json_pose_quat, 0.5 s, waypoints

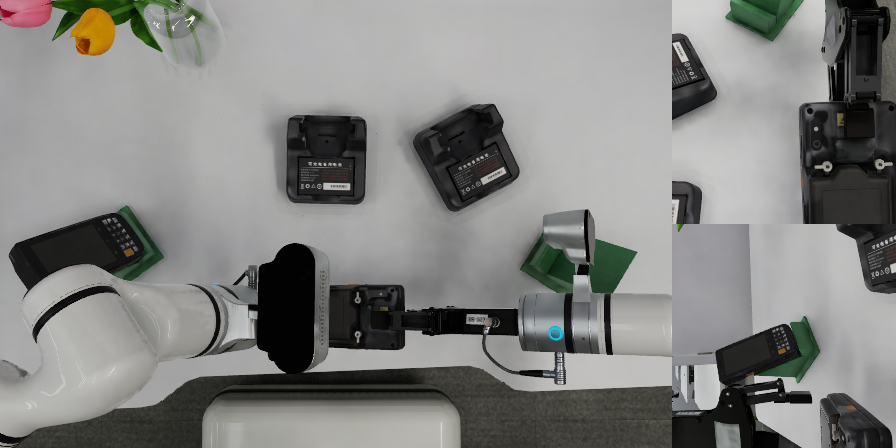R 267 -66 141, 3 91 -42, -1 -42 -91, 33. L 277 24 142, -1 -41 -91, -100 3 0, 61. Camera 296 -4 878, 10 -1 -99, -3 -100 0
{"right": {"position": [0.267, -0.066, 0.141], "rotation": [0.540, -0.842, 0.014, -0.009], "gripper": 0.033}, "left": {"position": [0.277, 0.024, 0.142], "rotation": [0.152, 0.681, -0.701, 0.147], "gripper": 0.061}}

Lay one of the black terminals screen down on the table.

{"right": {"position": [0.267, -0.065, 0.141], "gripper": 0.000}, "left": {"position": [0.274, 0.012, 0.120], "rotation": [0.152, 0.680, -0.702, 0.148]}}
